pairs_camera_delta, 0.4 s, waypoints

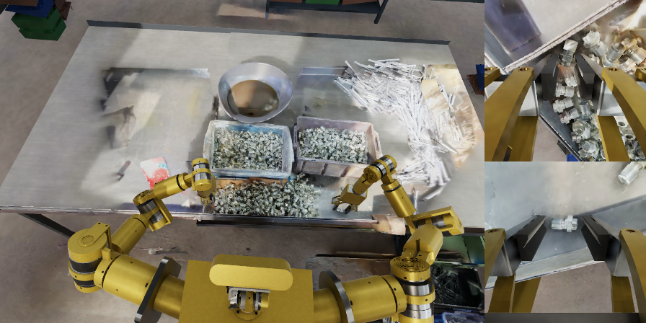R 469 230 1362, -1 49 87, 94 29 -15, 44. L -152 193 1369, 0 49 87, 54 -74 41, 19. Camera 1313, 1 -49 -87

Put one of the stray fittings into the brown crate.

R: position x=+0 y=+1 z=+0 rotation rx=+0.4 ry=+0.0 rz=-0.1 grip=-44 | L: grip=-19
